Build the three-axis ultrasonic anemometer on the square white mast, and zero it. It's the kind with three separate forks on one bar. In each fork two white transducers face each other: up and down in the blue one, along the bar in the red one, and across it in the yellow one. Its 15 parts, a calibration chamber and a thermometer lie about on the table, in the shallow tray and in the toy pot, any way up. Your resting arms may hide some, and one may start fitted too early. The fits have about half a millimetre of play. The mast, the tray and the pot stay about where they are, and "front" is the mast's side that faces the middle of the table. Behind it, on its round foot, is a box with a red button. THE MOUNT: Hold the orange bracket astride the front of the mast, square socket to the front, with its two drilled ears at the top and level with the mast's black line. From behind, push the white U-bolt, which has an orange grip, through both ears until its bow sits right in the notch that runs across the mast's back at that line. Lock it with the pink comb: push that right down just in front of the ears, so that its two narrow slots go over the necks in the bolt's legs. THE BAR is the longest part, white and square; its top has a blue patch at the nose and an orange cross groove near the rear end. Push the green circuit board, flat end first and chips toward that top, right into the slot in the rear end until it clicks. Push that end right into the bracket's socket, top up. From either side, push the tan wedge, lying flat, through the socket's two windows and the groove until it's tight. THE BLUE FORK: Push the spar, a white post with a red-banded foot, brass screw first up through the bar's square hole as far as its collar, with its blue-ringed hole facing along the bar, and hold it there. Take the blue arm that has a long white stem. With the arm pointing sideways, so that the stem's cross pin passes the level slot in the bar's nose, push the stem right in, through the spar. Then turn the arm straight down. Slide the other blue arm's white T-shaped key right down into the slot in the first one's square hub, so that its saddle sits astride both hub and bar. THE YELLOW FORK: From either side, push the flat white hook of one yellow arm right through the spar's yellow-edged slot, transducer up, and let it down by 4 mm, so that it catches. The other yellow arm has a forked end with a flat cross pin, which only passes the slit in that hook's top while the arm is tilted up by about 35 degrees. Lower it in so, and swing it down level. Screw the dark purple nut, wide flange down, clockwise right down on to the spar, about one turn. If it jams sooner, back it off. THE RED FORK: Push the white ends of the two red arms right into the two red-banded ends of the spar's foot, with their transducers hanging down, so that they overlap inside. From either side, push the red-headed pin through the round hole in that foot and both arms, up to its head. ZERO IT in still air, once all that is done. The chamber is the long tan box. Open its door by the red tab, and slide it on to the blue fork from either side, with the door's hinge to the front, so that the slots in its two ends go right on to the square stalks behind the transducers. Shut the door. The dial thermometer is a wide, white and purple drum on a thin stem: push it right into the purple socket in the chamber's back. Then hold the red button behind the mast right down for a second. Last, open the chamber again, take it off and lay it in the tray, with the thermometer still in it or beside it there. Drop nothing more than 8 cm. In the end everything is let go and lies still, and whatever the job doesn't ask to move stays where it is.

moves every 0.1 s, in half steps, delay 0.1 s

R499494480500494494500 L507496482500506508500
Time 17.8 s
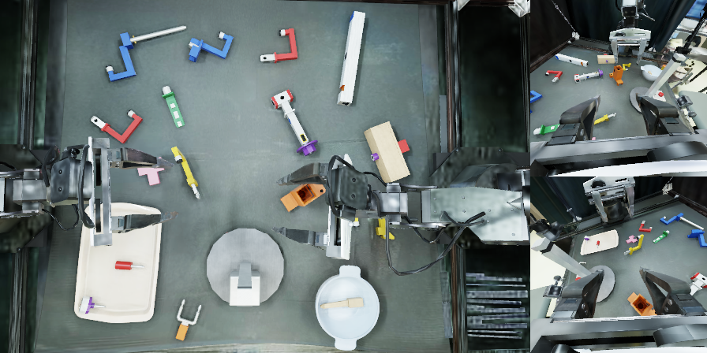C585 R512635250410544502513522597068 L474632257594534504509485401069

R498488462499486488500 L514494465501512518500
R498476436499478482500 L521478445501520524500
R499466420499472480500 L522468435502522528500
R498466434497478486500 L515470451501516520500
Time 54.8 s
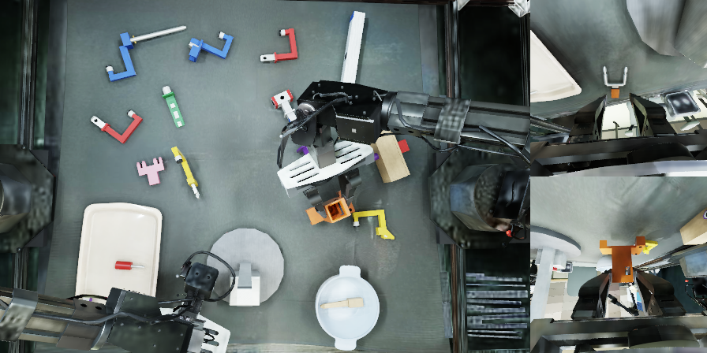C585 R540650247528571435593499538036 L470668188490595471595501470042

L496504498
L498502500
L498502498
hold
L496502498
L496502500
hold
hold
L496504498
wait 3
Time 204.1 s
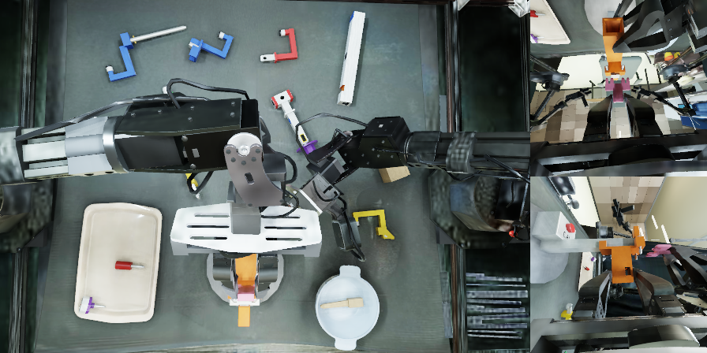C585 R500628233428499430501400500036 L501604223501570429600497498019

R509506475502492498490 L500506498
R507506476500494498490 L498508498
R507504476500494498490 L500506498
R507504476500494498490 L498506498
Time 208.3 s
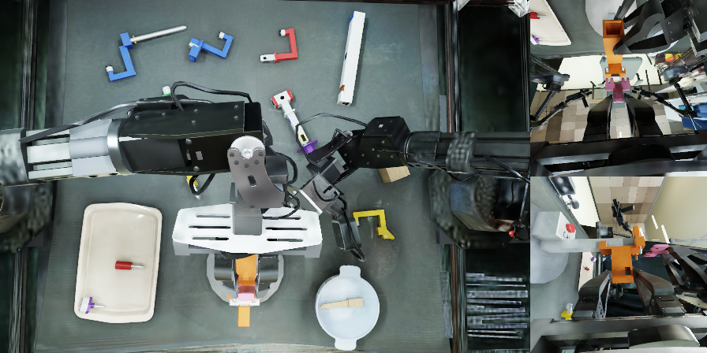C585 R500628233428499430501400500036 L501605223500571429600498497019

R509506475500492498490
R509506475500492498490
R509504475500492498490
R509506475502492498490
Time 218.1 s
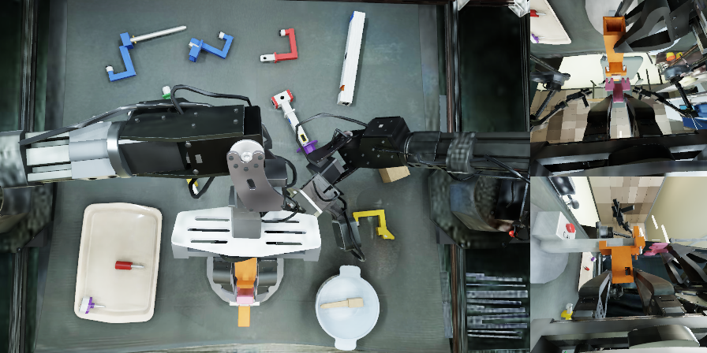C585 R500628233428499430501400500036 L500605222499570429600498497019

R509506475500494498490
R507506476502494498490
R509506475500492498490
R509504475500494498490
R507506476500494498490
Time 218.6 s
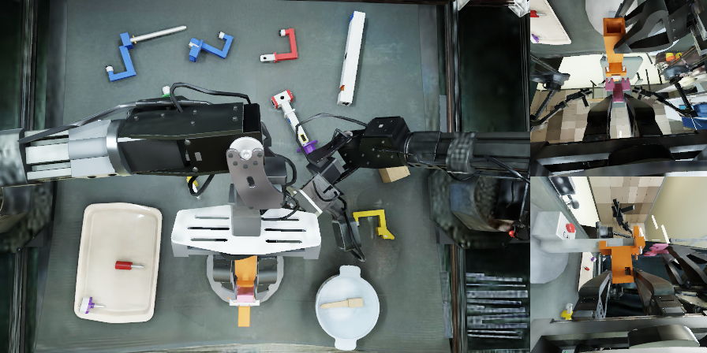C585 R500628233428499430501400500036 L500605223500570429600498497019

R507506476502492498490
R507506476500494498490
R507506476500494498490
R509506475500492498490
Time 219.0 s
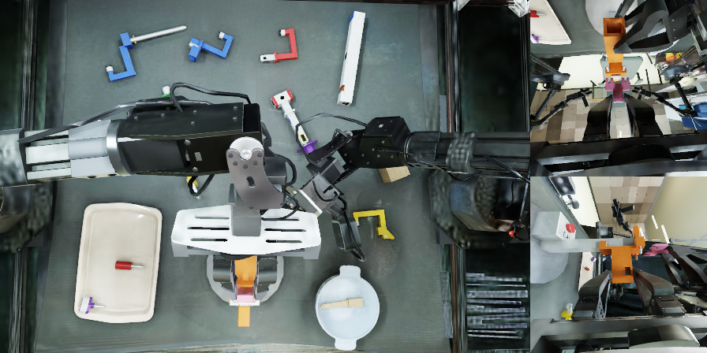C585 R500628233428499430501400500036 L500605223500570429600498497019

R509506475502492498490
R509504475502492498490
R509504475500492498490
R507504476500494498490
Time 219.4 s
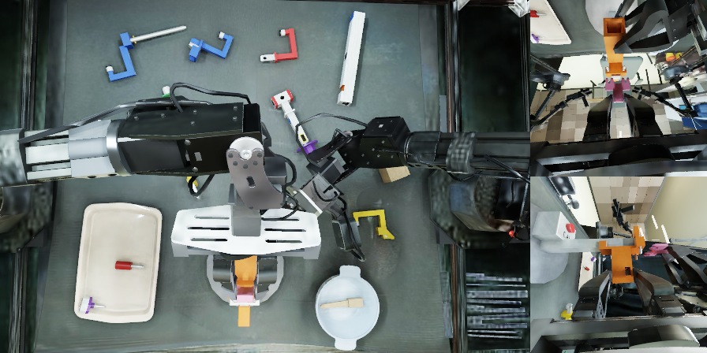C585 R500628233428499430501400500036 L500605223499570429600498497019

R507506476502494498490
R507506476500494498490
R509506475500494498490
R509506475500492498490
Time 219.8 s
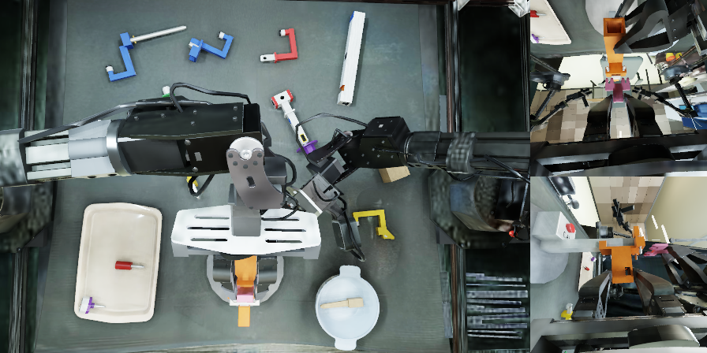C585 R500628233428499430501400500036 L500605223499570429600498497019

R507504476500494498490
R507506476502494498490
R509506475500492498490
R507506476502492498490
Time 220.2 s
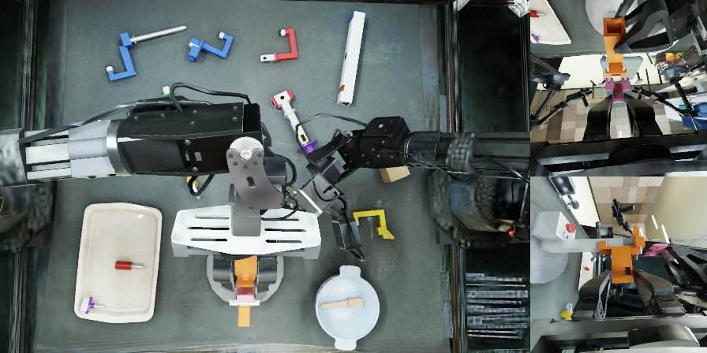C585 R500628233428499430501400500036 L500605223499570429600498497019

R507504476500494498490
R509506475500492498490
R507504476500494498490
R509504475500492498490
R507504476500494498490
R509504475500492498490
R507504476500494498490
R507506476502492498490
R508506473500492498490
R507504476500494498490
R507504476500494498490
R507504476500494498490
R509506475500492498490
R507504476500494498490
R509504475502492498490 L502500500504500500490
R508506473502492498490 L502500500506500498490
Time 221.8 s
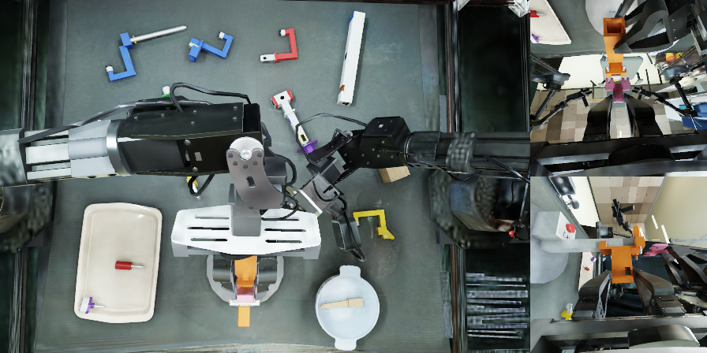C585 R500628233428499430501400500036 L500605223499570429600498497019

R507506476502494498490
R507506476500494498490
R507506476500494498490 L502496498
R509506475500492498490 L502496496
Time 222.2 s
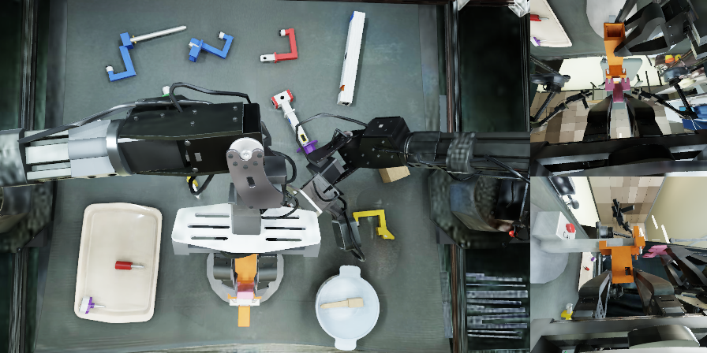C585 R500628233428499430501400500036 L500606223500572430600498497019

R509506475500492498490 L502494496
R507506478502494498490 L500494496
R507506476500494498490 L502496494
R509506475500492498490 L500496498
R509506475502492498490
R507504476500494498490
R509504475502492498490
R509506475502492498490
R507506476502492498490
R507506476502494498490
R507506476502494498490
R507506476500494498490
R509504475500494498490
R509506475500492498490
R507504476500492498490
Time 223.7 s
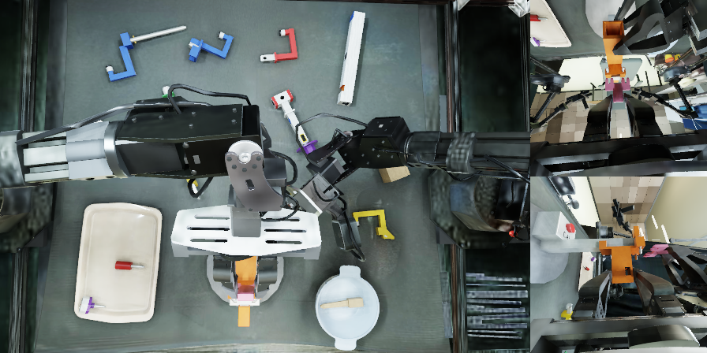C585 R500628233428499430501400500036 L501606223500572430600497497019

R509506475500492498490
R509506475502492498490
R507504476502494498490
R507506476500494498490
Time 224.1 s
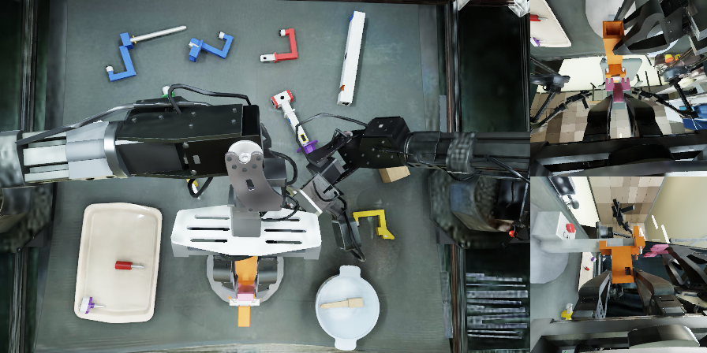C585 R500628233428499430501400500036 L501606223500572430600497497019

R507504476500492498490
R509506475502492498490
R507506476502494498490
R507506476500494498490
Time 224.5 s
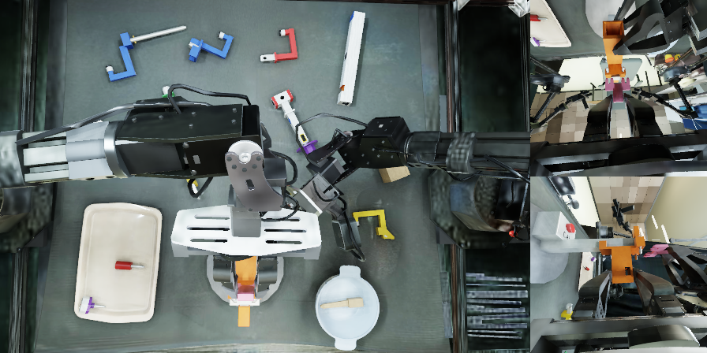C585 R500628233428499430501400500036 L501606223500572430600497497019

R509506475500494498490
R509506475502492498490
R509506475500492498490
R507506476500494498490
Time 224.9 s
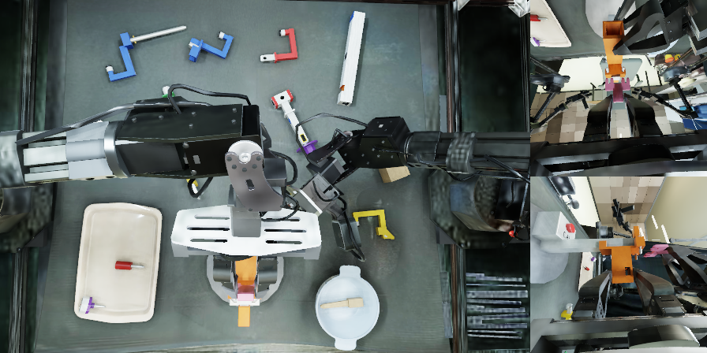C585 R500628233428499430501400500036 L501606223500572430600497497019

R507506476500492498490
R509506475502492498490
R507504476500494498490
R509504475502492498490
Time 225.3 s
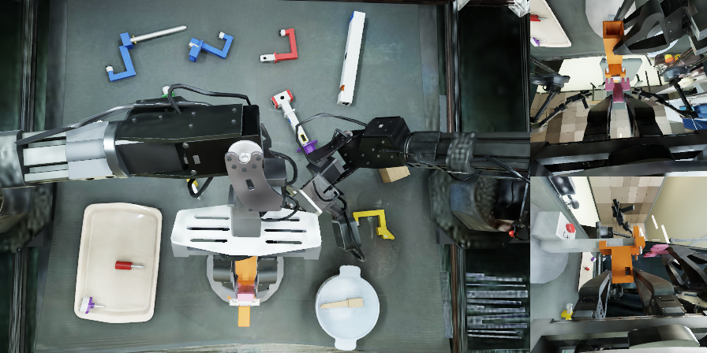C585 R500628233428499430501400500036 L501606223500572430600497497019

R509506475500492498490
R507506476502494498490
R509504475500492498490
R507506476500494498490
R507506476500494498490
R509506475502492498490
R507506476502492498490
R509504475500492498490
R507504478500494498490
R509506475502492498490
R509506475502492498490
R509506475502492498490
R509504475502492498490
R509506475502492498490
R507506476500494498490
R507506476502494498490
R507504476500494498490
R509506475500494498490
R507506476500494498490
R509506475502492498490
R507504476500492498490
R507506476500494498490
R507504476500494498490 L500500500496500500490
R509506475500492498490 L500500496494500500490
R507504476502492498490
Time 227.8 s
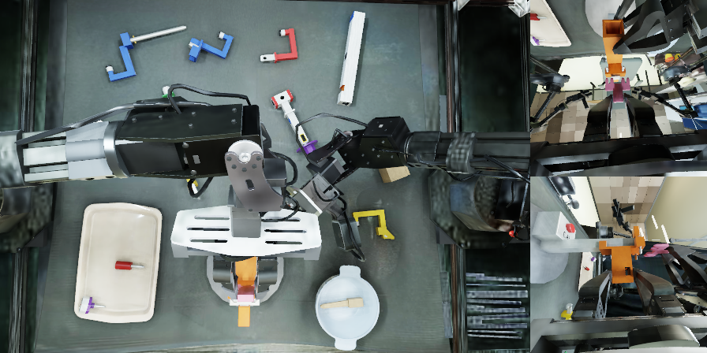C585 R500628233428499430501400500036 L501605223500571430600497497019

R507506476500494498490 L500506500
R507506476502494498490 L498508502
R507506476502492498490 L498510502
R507506476500494498490 L498512504
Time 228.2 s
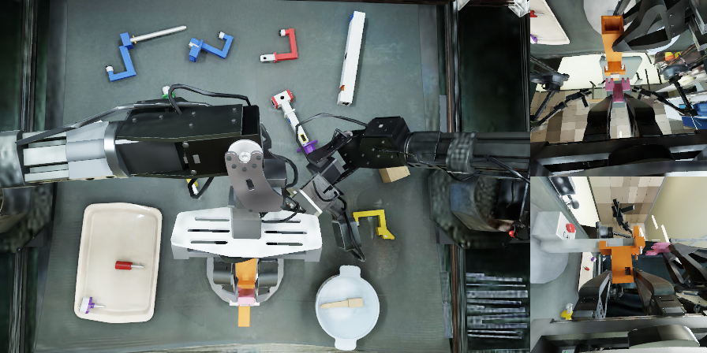C585 R500628233428499430501400500036 L501605222500570429600497497019

R507506476502494498490 L498514502
R509506475500492498490 L498514502
R509504475500492498490 L498516502
R507504476500494498490 L498514504
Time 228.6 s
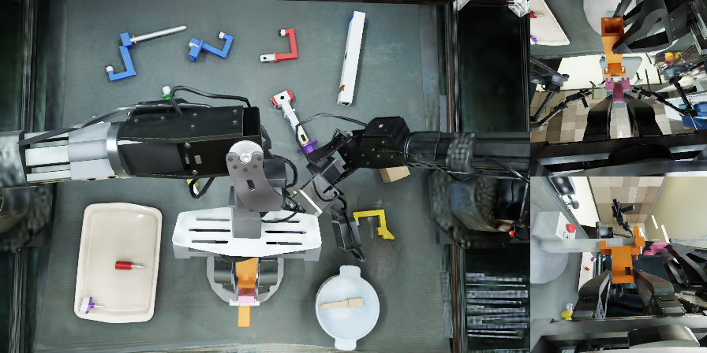C585 R500628233428499430501400500036 L501606222500570429600497497019

R507504476502494498490 L498512506
R507506476500494498490 L498510506
R507504476500492498490 L498508506
R509506475500492498490 L498508506
